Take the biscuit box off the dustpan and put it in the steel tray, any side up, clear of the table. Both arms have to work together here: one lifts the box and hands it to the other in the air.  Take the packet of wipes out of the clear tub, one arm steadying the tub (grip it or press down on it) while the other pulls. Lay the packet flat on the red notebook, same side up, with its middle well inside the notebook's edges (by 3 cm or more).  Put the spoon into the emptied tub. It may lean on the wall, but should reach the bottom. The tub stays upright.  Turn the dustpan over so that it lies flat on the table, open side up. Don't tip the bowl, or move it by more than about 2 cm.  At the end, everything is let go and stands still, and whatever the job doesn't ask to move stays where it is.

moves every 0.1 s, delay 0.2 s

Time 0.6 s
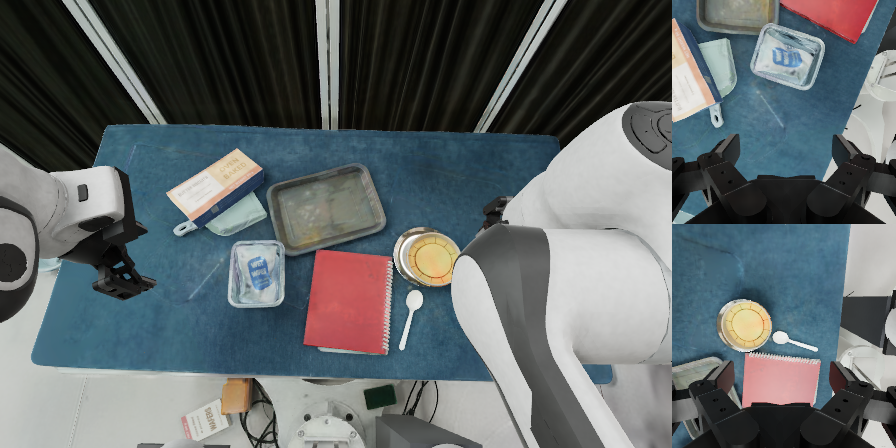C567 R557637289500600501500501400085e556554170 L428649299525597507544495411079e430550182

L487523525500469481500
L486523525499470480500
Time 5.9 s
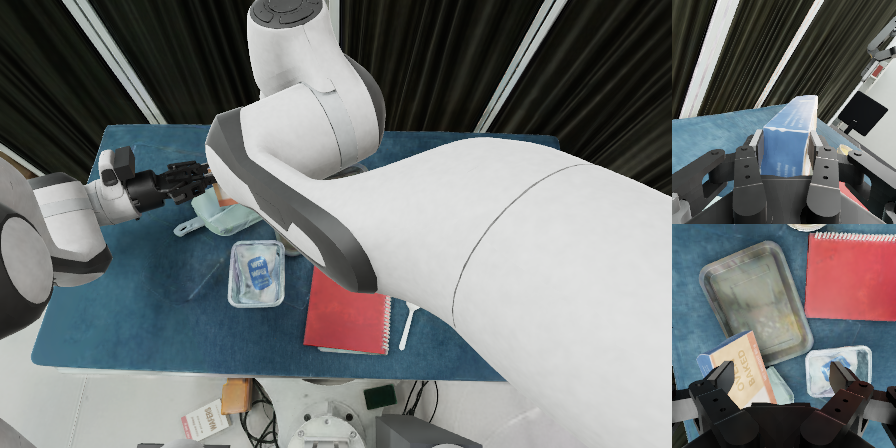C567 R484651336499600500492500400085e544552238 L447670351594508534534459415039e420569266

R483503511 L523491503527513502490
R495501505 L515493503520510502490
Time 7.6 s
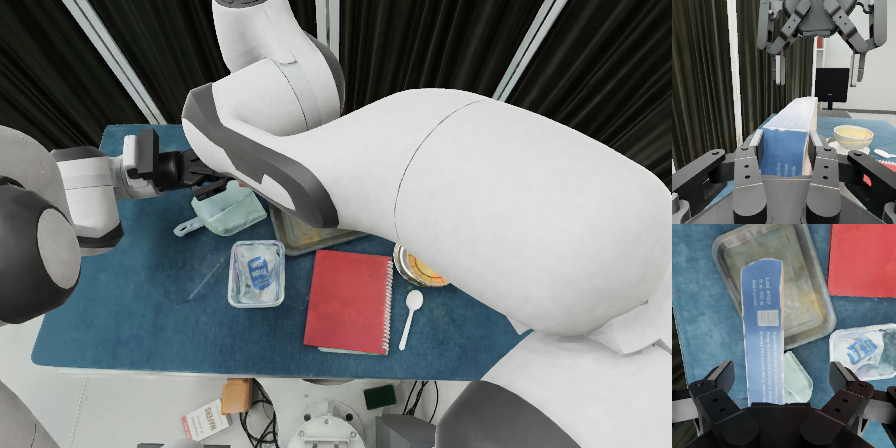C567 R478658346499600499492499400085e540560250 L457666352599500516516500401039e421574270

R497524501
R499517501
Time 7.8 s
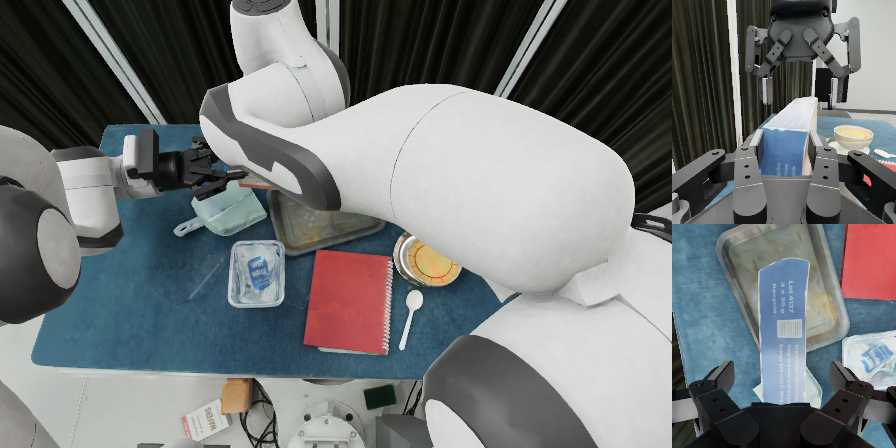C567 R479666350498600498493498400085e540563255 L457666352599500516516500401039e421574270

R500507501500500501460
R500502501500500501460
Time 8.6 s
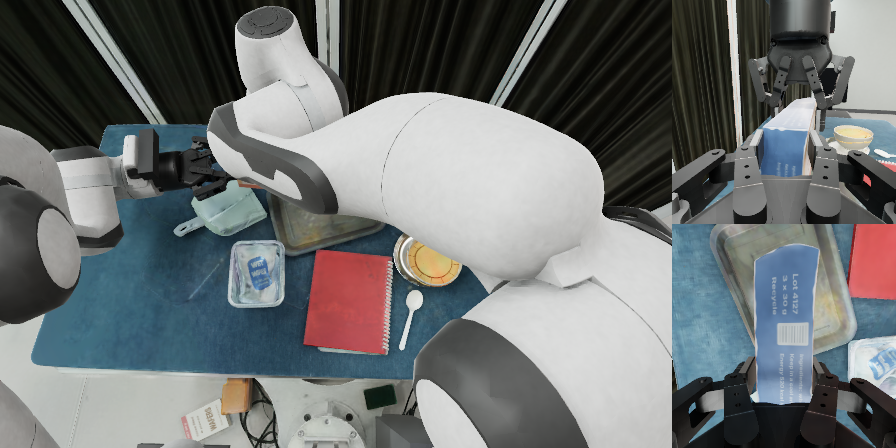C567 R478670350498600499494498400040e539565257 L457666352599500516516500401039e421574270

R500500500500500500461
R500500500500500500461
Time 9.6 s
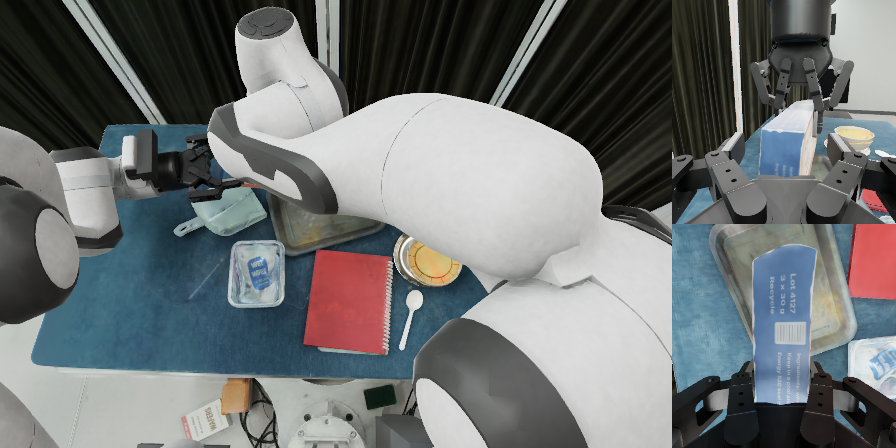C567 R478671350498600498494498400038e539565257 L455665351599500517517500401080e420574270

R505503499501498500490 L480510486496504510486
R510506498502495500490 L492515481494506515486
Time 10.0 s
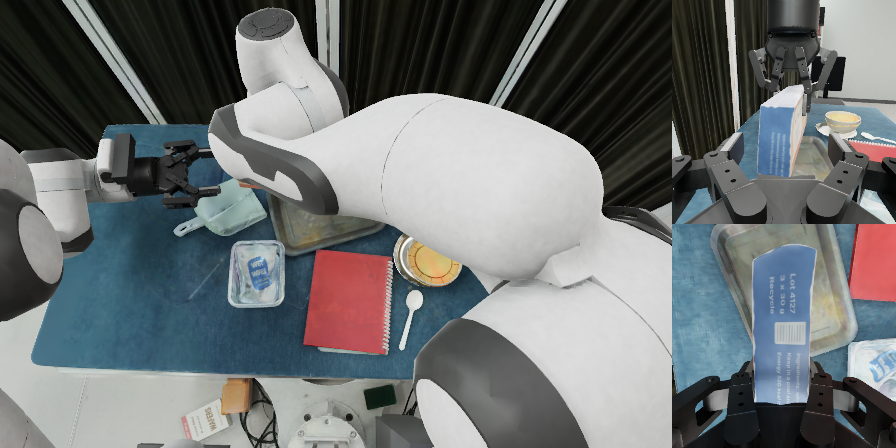C567 R480672350498600500498500400038e540564256 L446670346598514511511497401067e419572268

R536526492505483500490 L521530467487510533461
R534524491505483500490 L520530466487511533470
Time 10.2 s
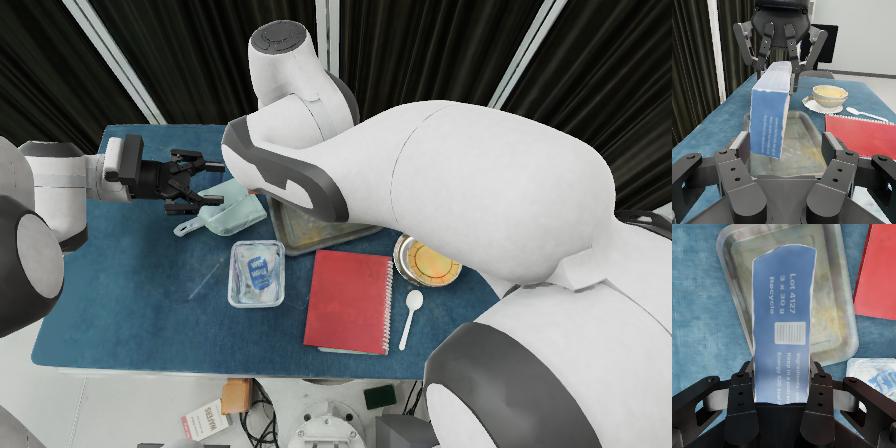C567 R487676349498600502510502401038e542563255 L449676340593536502506491401056e424567263

R523516493504488500490 L515528471489509529480
R514509496503494500490 L512523476491508525490
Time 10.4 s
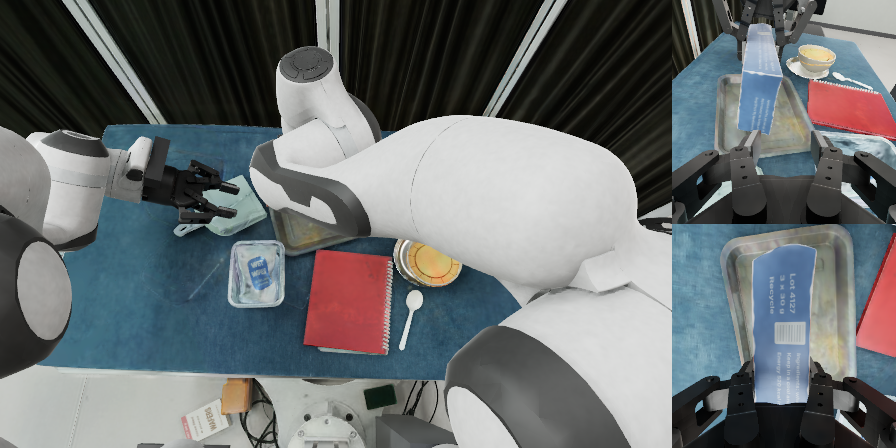C567 R492681347498600505520505402038e544561254 L453681334585552493502484401041e429563259

R504503498501497500490 L506515483494505517500
L503509490496503510500
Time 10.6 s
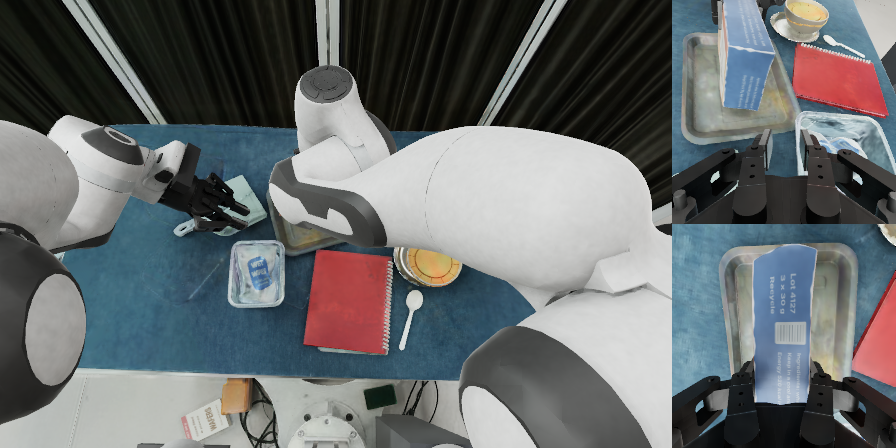C567 R497684346497600508528508404037e546560253 L457688327569570481498476403026e435560255

L499503496498500504500
L498501498
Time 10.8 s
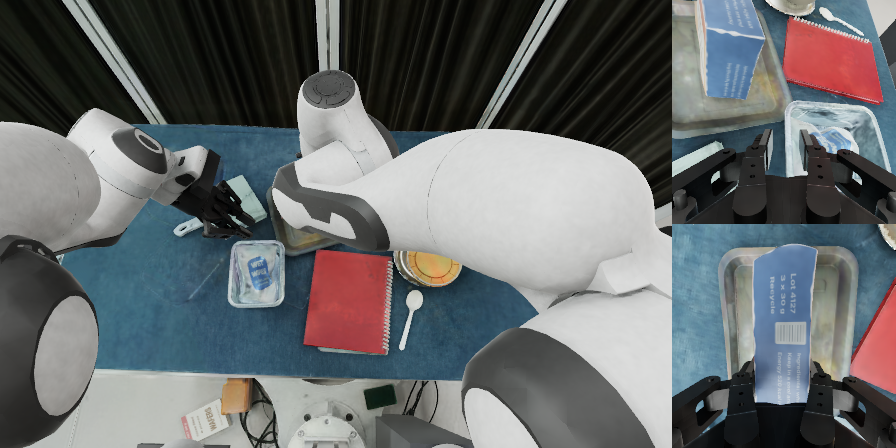C567 R497684346498600508528508404037e546560253 L458689325563574478498473404026e437559254

hold
hold
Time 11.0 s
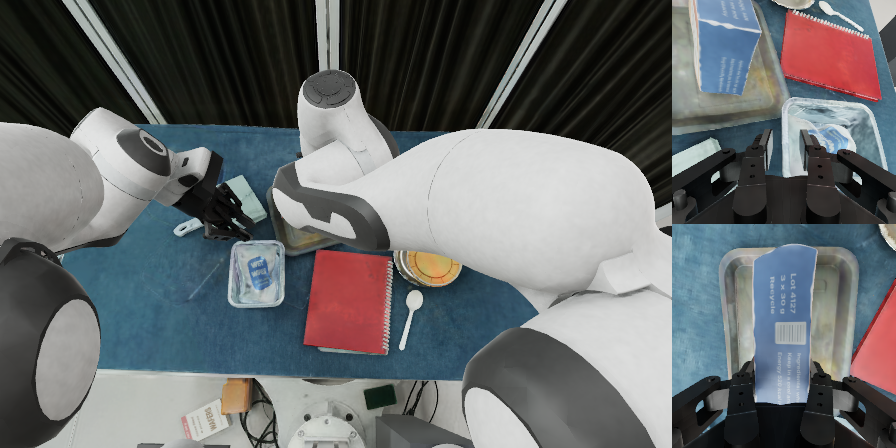C567 R497684346497600508529508405037e546560253 L457690325562575477499472404026e437559254

hold
hold
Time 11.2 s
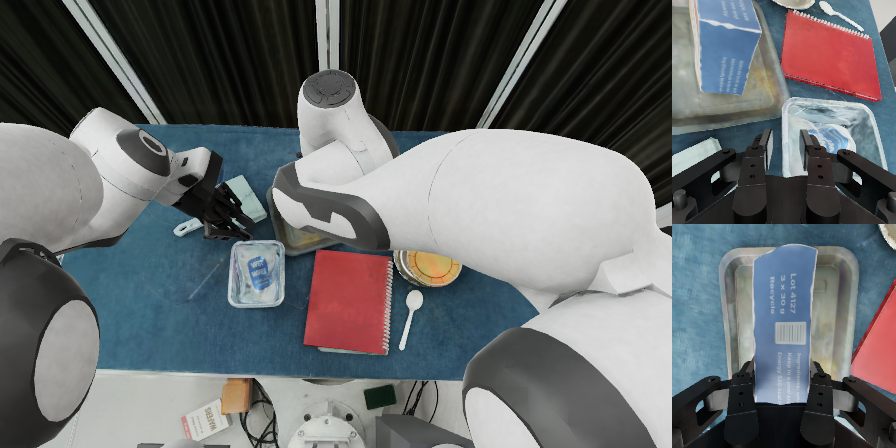C567 R497684346497600508528508405037e546560253 L458690324562575477499472404026e437559254

R500505500
R500511500
R500521501500499500490
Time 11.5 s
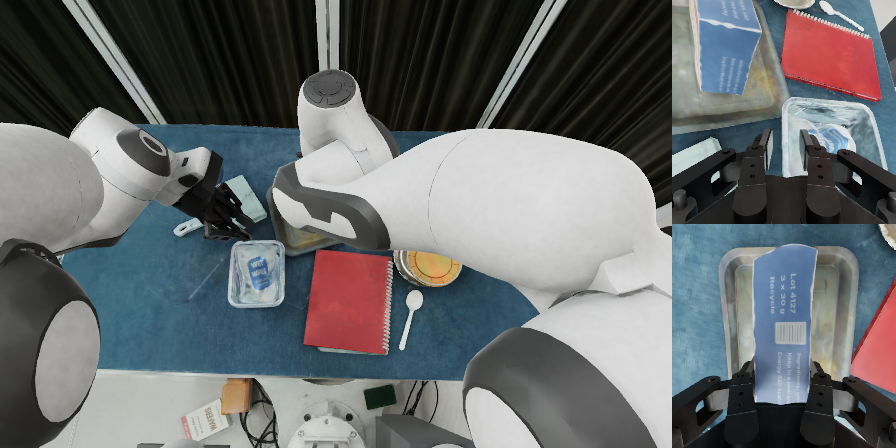C567 R497685346497600508529508404037e546561253 L458690324561575477499472404026e437559254

R501528503
R501525503
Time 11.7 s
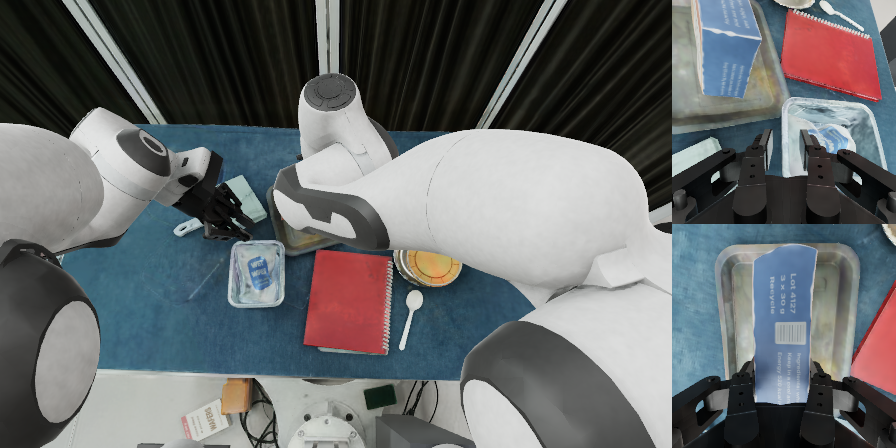C567 R497688346497600507529508405037e546562255 L457690324561575477499472404026e437559254

R500519503501499500490
R500510502
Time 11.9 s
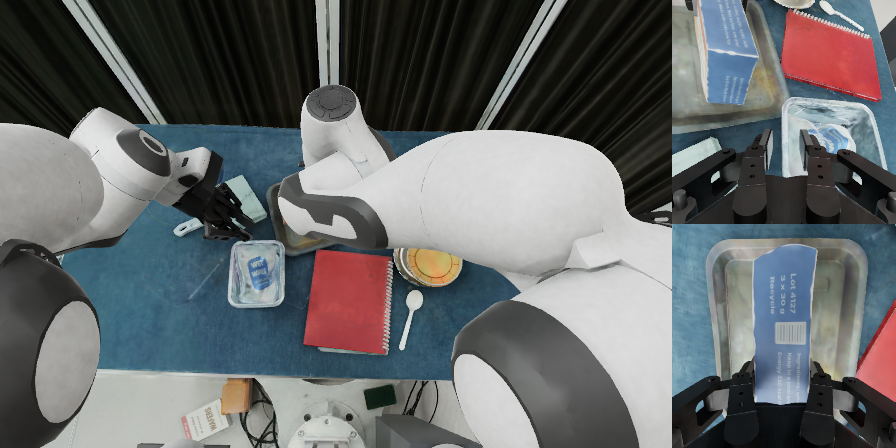C567 R498693346497600507530508405037e546564257 L458690324561576477499472404026e437559254

R500508501
R500505501500500499540
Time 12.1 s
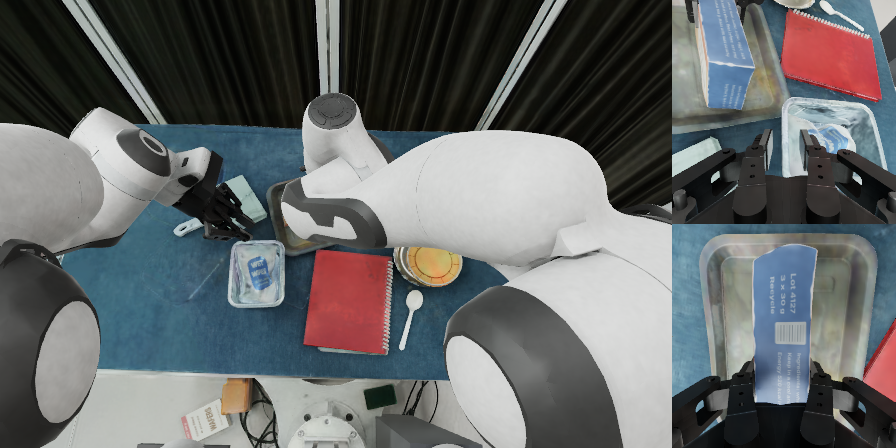C567 R497697346496600508530508405037e545566259 L457690324561576477499472404026e437559254

R501505501500500499540
R501505501500500499540
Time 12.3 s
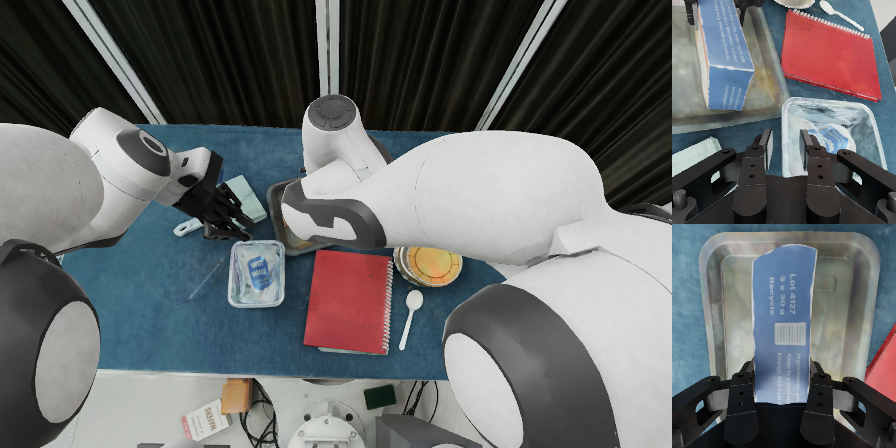C567 R497697346496600508530508405037e545566260 L457690324561576477499472404026e437559254

R500502501501501500539
R500500501501501500531
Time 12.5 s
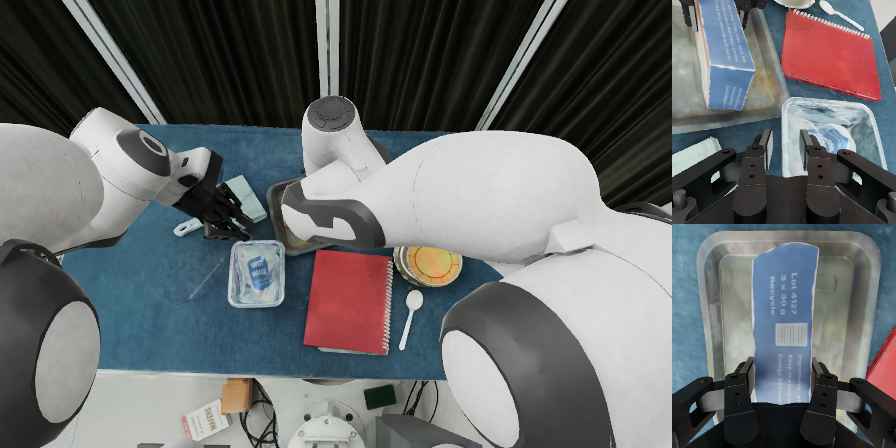C567 R498698346497600507531508405054e545566260 L457690324561576477499472404026e437559254

R500500499500500499523
R501500499500500499515
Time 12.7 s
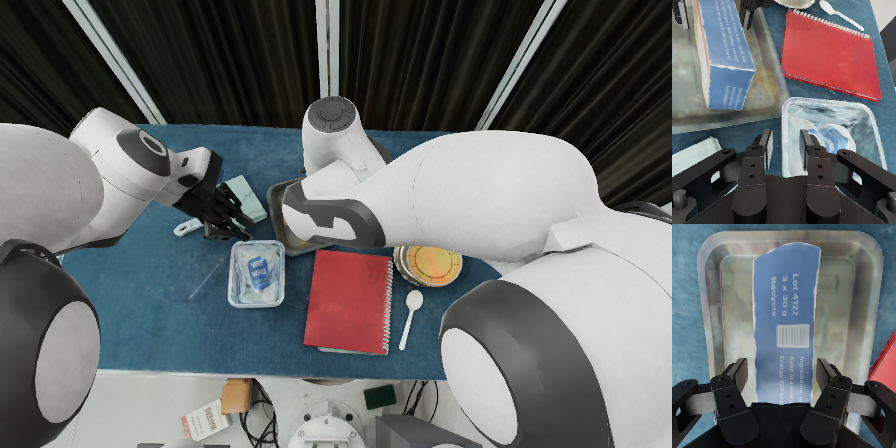C567 R497698346496600508530509405070e545566260 L457690324561576477499472404026e437559254

R500499500500500500506
hold
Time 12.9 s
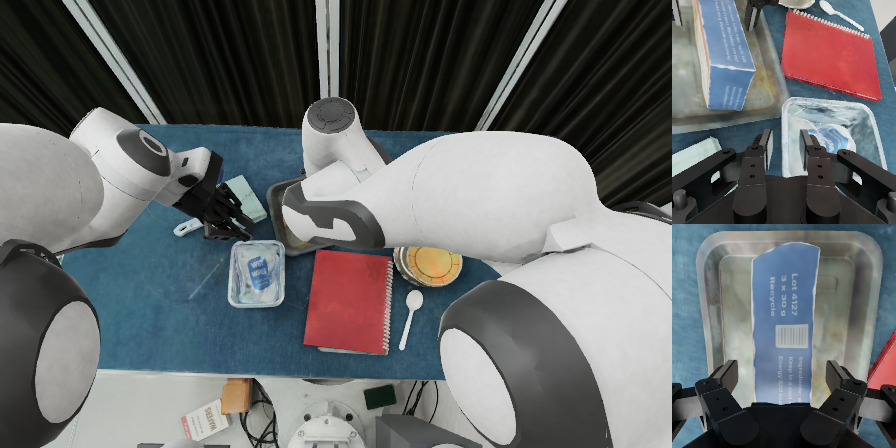C567 R497698346497600508530508405085e545566260 L457690324561576477499472404026e437559254

hold
hold
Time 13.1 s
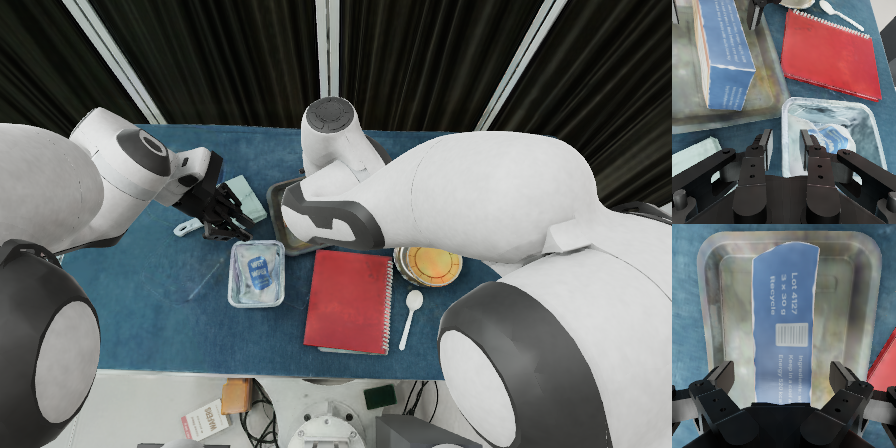C567 R498698346497600508530508405085e545566260 L457690324561576477499472404026e437559254

hold
R500493500 L503506499
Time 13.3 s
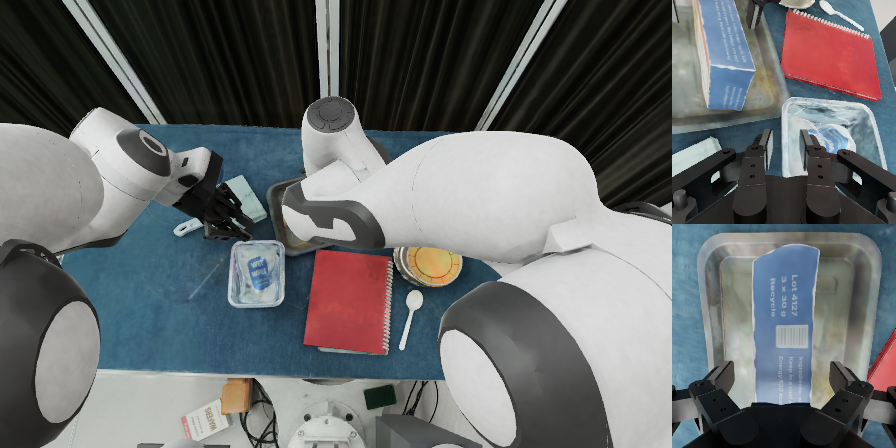C567 R498698346497600508530508405085e545566260 L457690324561576477499472404026e437559254

R500485500 L506511497
R499471497500499499500 L509519496
R497463493500497499500 L510522496
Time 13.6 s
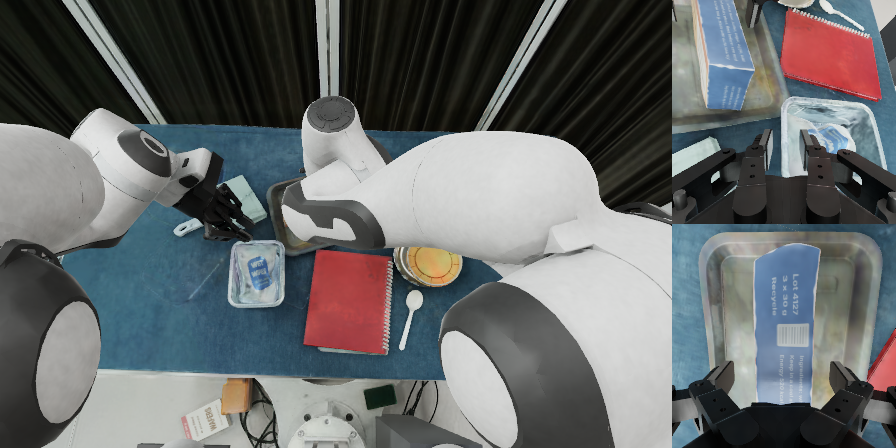C567 R498697347497600508530509405085e545566259 L458691324561576477499472404026e438559254

R489470482501491498500 L506520497
R485483474502485497500 L502516497
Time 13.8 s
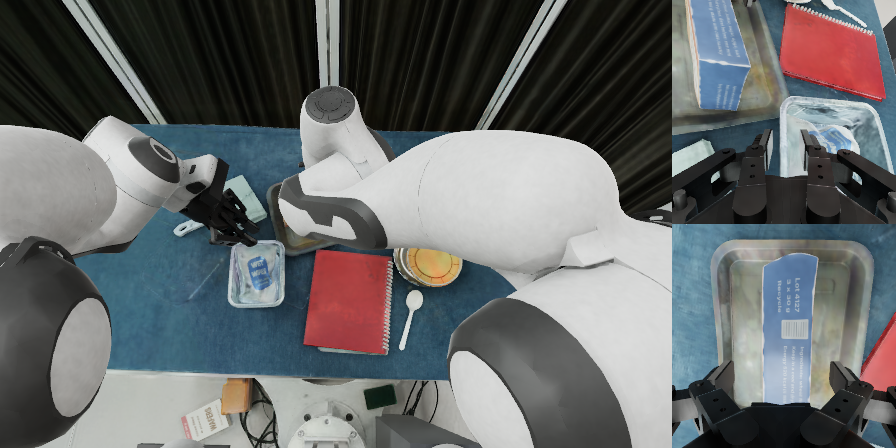C567 R497688346497600509532509406085e545562254 L460696322561576477499472404026e439561256

R474498459505477496492 L500514498
R468501451507471495492 L500516497
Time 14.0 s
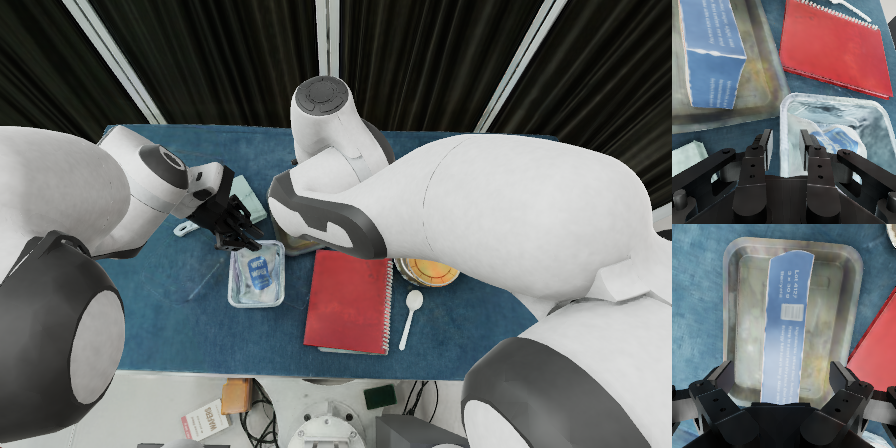C567 R493684341499600509543509410085e545559250 L461699321561576477499472404026e440562258

R464502441507468493494 L501516497
R463501441507467492500 L501513497
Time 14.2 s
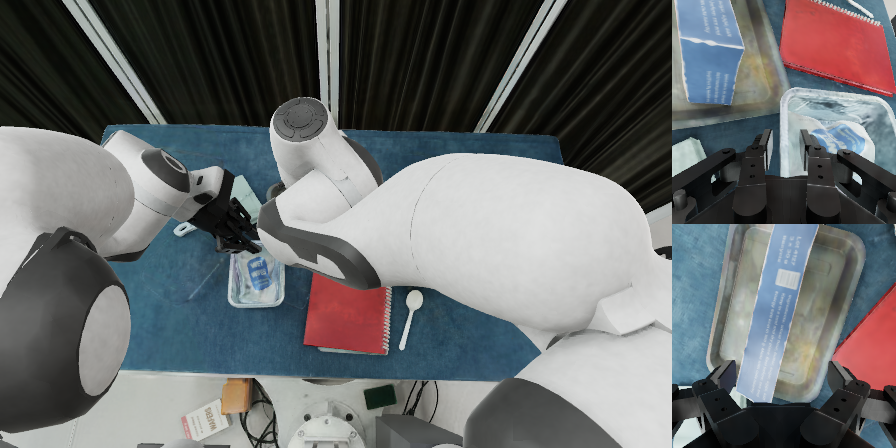C567 R486684330499599514563511423077e543556245 L461702321561576477499472404026e440563259

R463501444507467491500 L501506500501500499474
R464502444507468491500 L500502501501500499474
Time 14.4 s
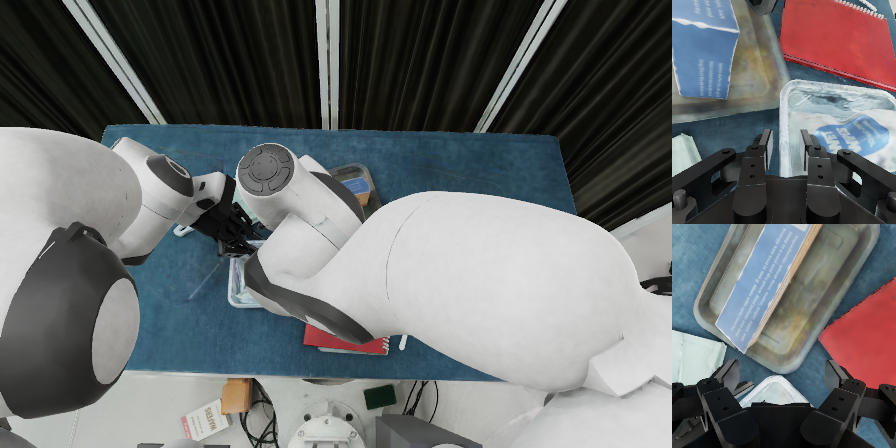C567 R477684318501598519581510443076e541554239 L461705320561576477499472404026e440564261

R470501454506473492500 L500501501500500499477
R474500462505478493500 L501501501500500500487
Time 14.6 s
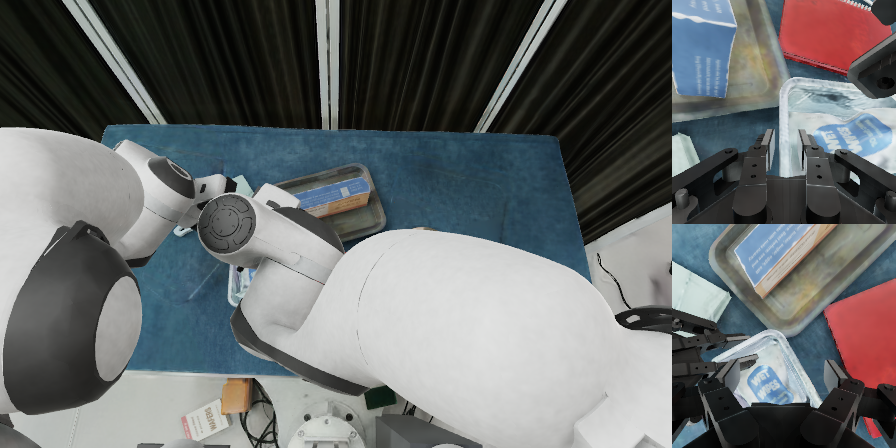C567 R469685305503597524594506465076e538552235 L461705320561576477499472404013e440564261

R485500479504486495500 L501501501500500500492
R491500486502491497500 L500501502500500500493
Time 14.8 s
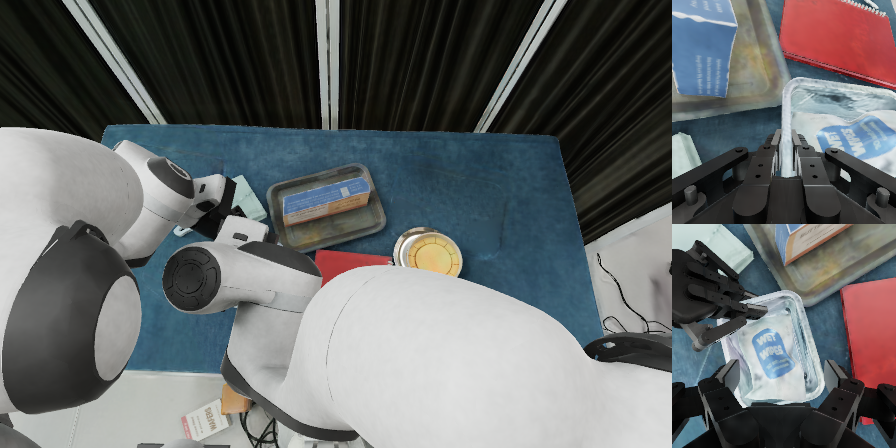C567 R463685297503596528598502483076e537552232 L461705320561576477499472404008e440565261

R498500496501496499500 L500501501500500500493
hold
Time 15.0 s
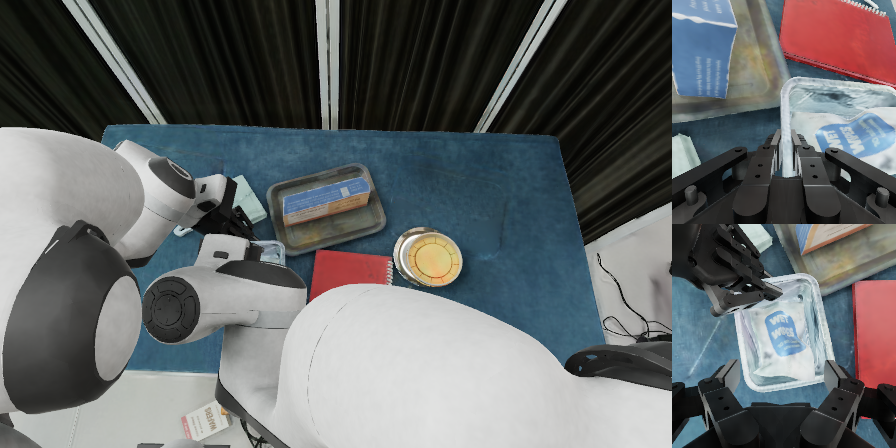C567 R461685294503595530599501488076e536552231 L461705320561576477499472404008e440565261

hold
hold
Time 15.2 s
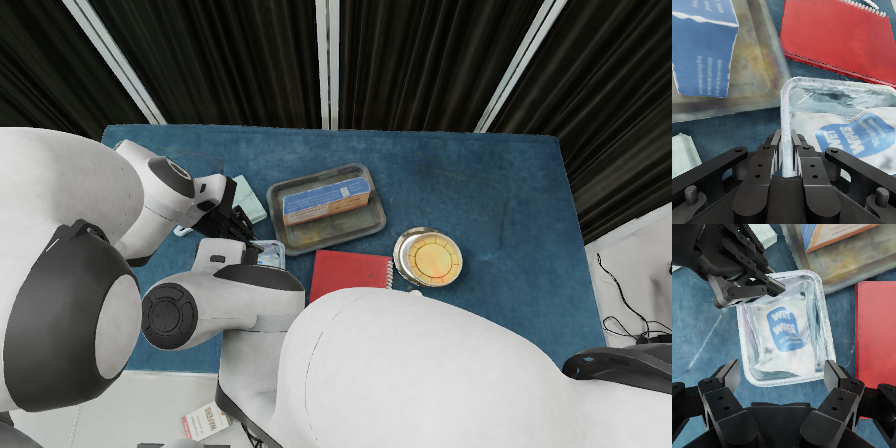C567 R460685293503595530600500491076e536552231 L461705320561576477499472404008e440565261

hold
hold
hold
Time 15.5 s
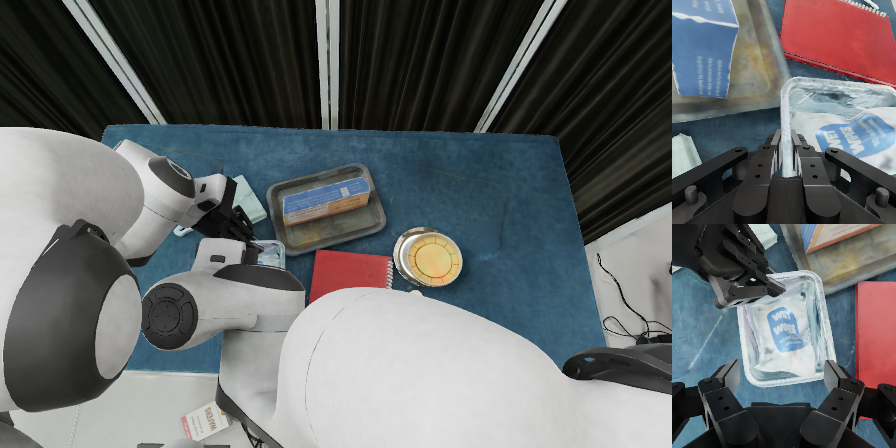C567 R460685293503595530600500490076e536552231 L461705320561576477498472404008e440565261

hold
R501506501
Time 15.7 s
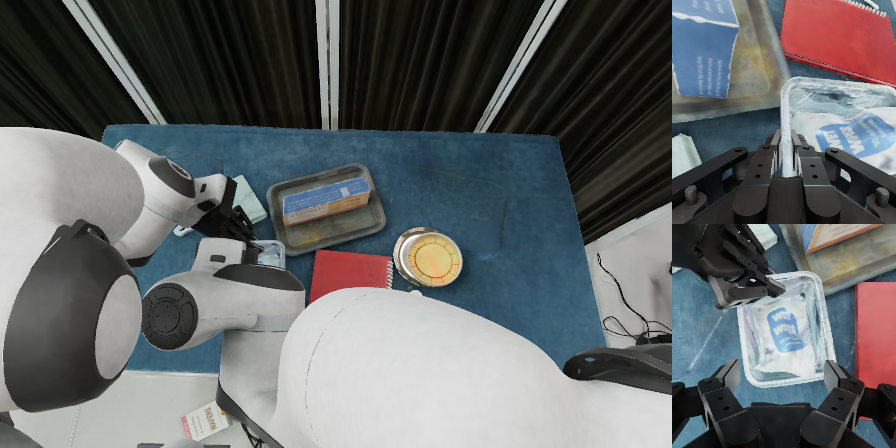C567 R460685293503595530600500490076e536552231 L461705320561576477498472404008e440565261

R502512502499500499500
R502523504498499500500
R501528507498498500500
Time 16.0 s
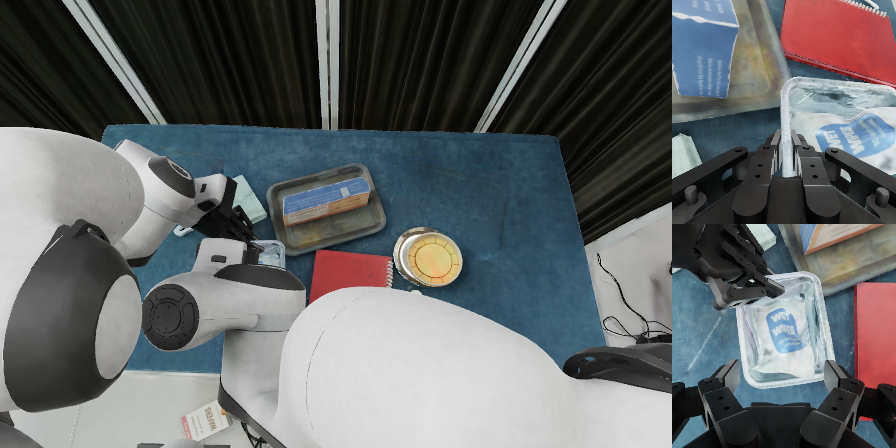C567 R461686294503595530600500490076e536552232 L461705320561576477498472404008e440565261

R500528508
R499524507
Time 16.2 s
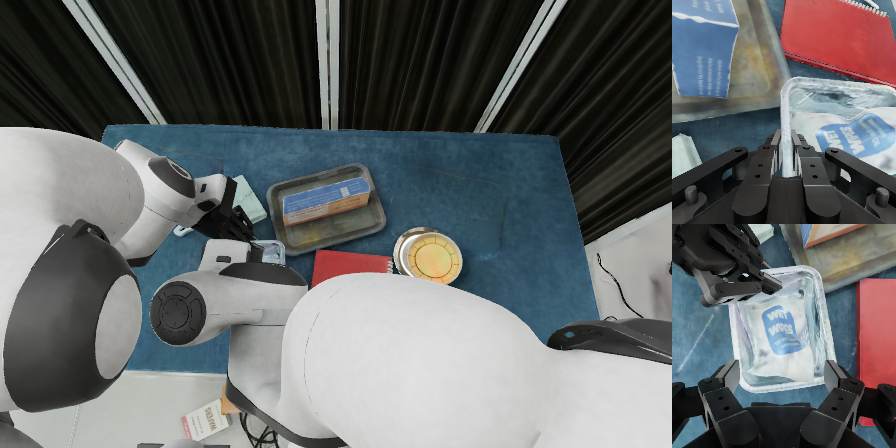C567 R462693295503596528600500492076e534555237 L461705320561576477498472404008e440565261

R497516505
R499514505
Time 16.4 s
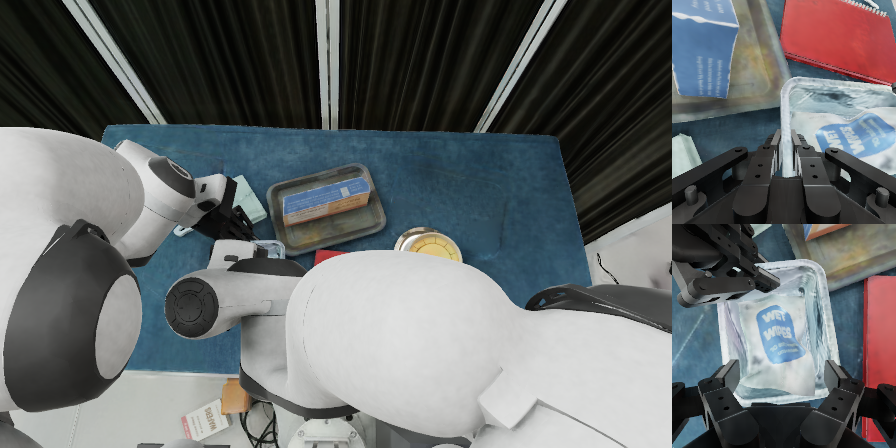C567 R462698296503596528600499492076e532557242 L461705320561576477498472404008e440565261

R499507503500500500460
R499503502500500500460
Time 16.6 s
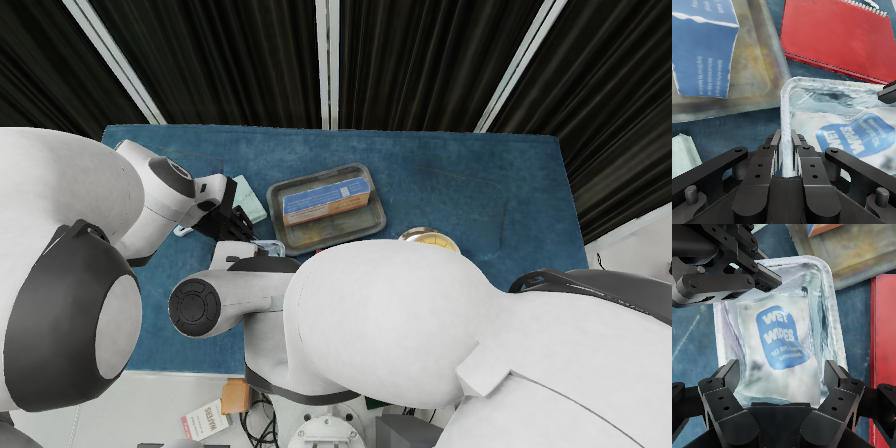C567 R462700297503596528600499492076e531558244 L461705320561576477498472404008e440565261

R501502501500501499460
R502503500499501499460
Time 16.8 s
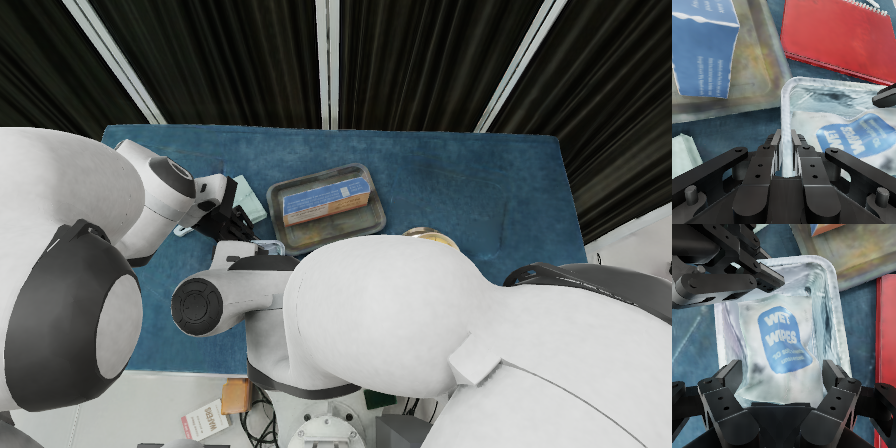C567 R461700297502596529600500492063e531559244 L461705320561576477498473404008e440565261

R499502500499500500460
R499502500500500500460
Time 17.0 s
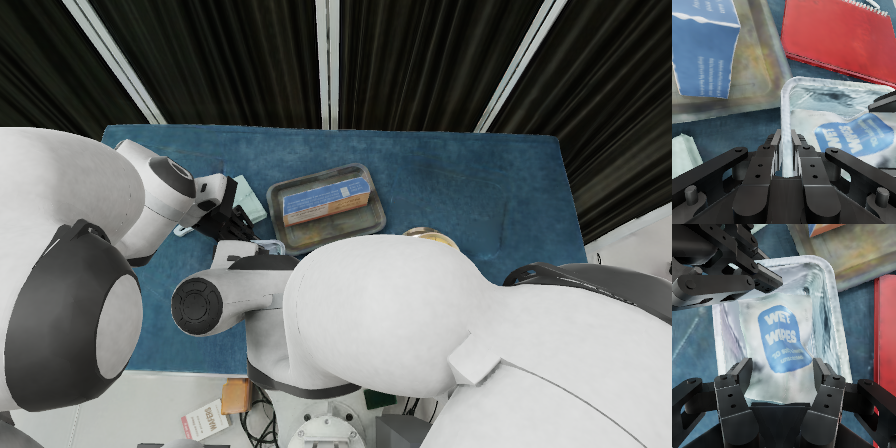C567 R462701297503596529600500492049e531559244 L461705320561576477499472404008e440565261

R500501500500500500460
R500501500500500500460
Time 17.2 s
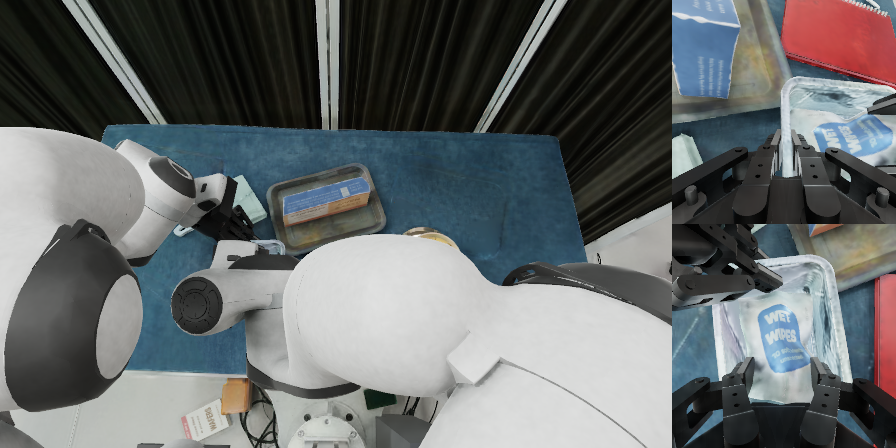C567 R462701297503596528600500492049e531559245 L461705320561576477499472404008e440565261

hold
hold
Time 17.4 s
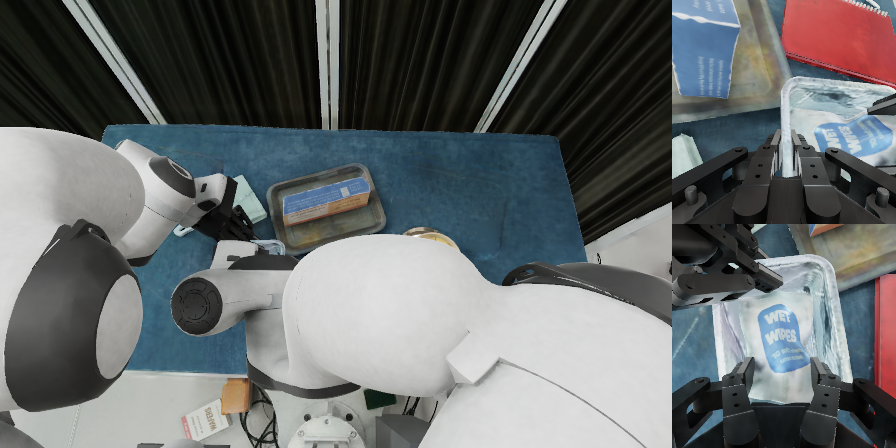C567 R462701297503596528600500492049e531559245 L461705320561576477499472404008e440565261

R502494498
R503487495
R507473490
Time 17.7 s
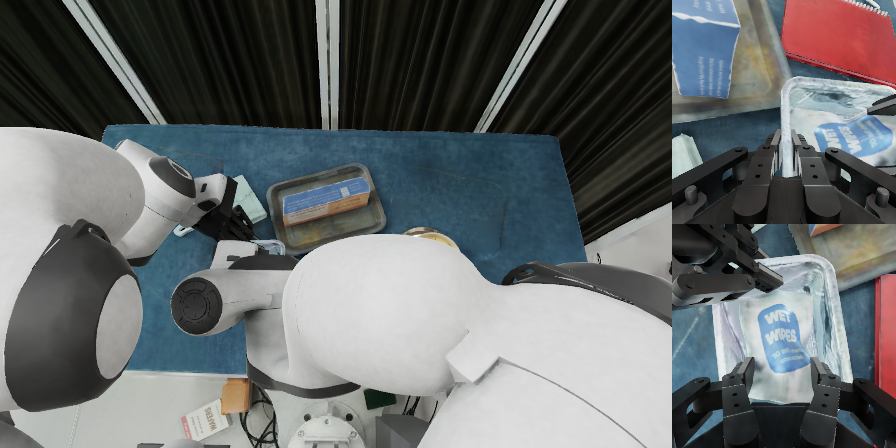C567 R462701297503596528600500492049e531559244 L461705320561576477499472404008e440565261

R510463488
R515458487
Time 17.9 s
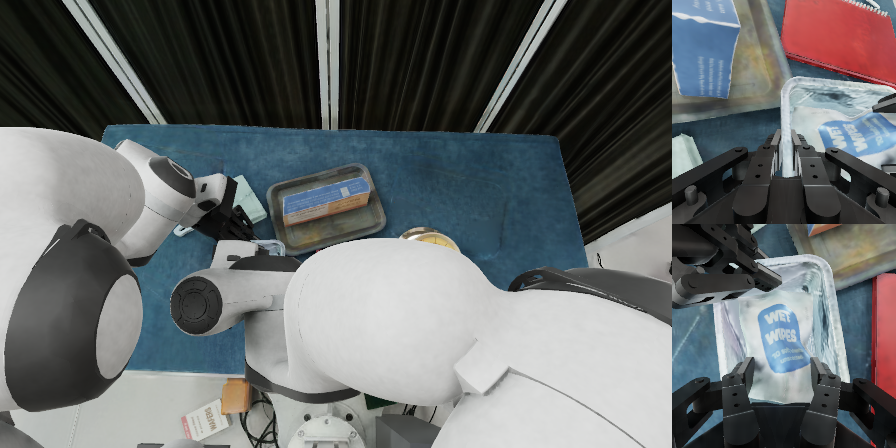C567 R462697296502596528600500492049e533556240 L461705320561576477499472404008e440565261

R518458487
R516469490
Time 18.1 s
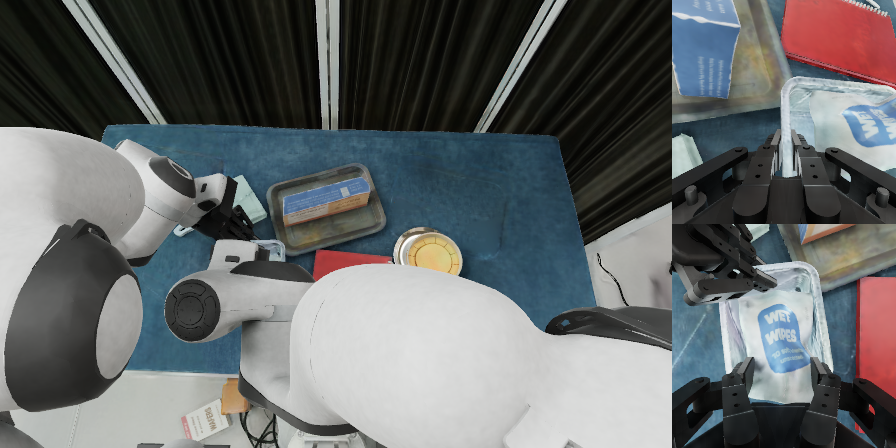C567 R464690294502596528600500492049e536553234 L461705320561576477499472404008e440565261

R512478493
R505492496
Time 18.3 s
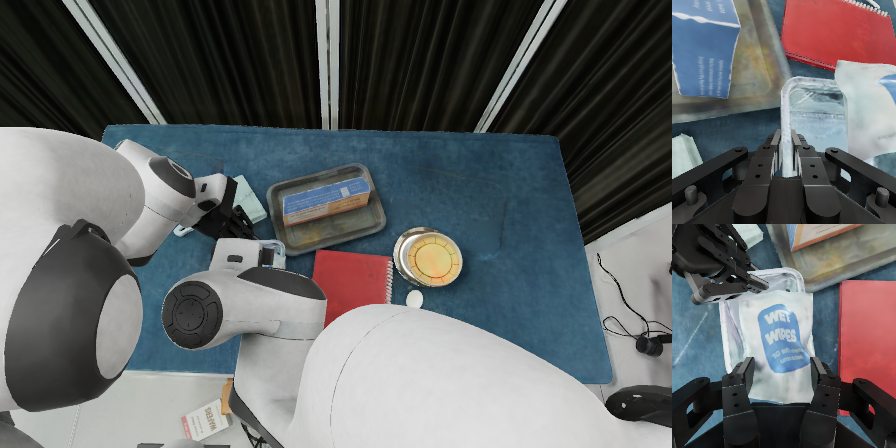C567 R468680291503596529600500492049e540549223 L461705320561576477499472404008e440565261

R502497500
hold
